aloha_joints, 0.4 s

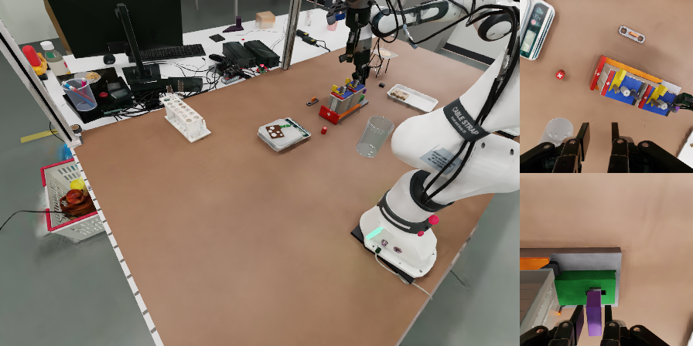R joints 45 61 -13 -53 22 91 28, 509 -61 83, -36 -6 -93, 7 -100 4, 27. L joints -65 1 36 -115 -16 117 -48, 476 217 307, -6 -23 -97, 46 -87 18, 28. Camera 4 1103 672, 47 -47 -75, -64 -76 8
[-1.135, 0.014, 0.635, -2.013, -0.278, 2.048, -0.829, 0.31, 0.785, 1.057, -0.234, -0.923, 0.388, 1.588, 0.494, 0.30]

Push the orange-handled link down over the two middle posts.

[-1.082, 0.266, 0.627, -1.788, -0.374, 2.001, -0.384, 0.32, 0.761, 0.853, -0.232, -1.147, 0.424, 1.674, 0.417, 0.30]
